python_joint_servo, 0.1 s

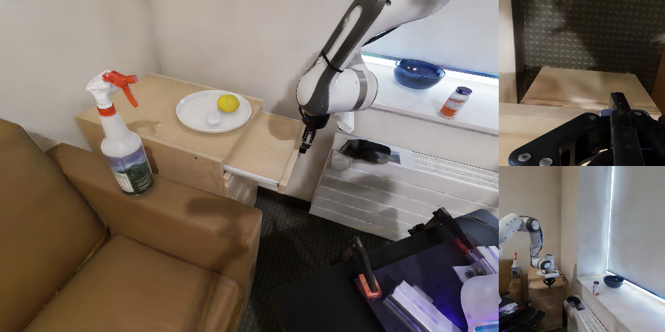R joints -2 47 3 -118 5 169 -59, 570 14 -18, 6 5 -100, -78 62 -2, 0. Camera 57 420 501, 66 -28 -70, -34 -94 5
arm.servo_j([-0.038, 0.821, 0.054, -2.063, 0.081, 2.943, -1.024])
arm.gripper.move(0.000)

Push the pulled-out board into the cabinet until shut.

arm.servo_j([-0.006, 0.907, 0.110, -1.900, 0.120, 2.904, -0.966])
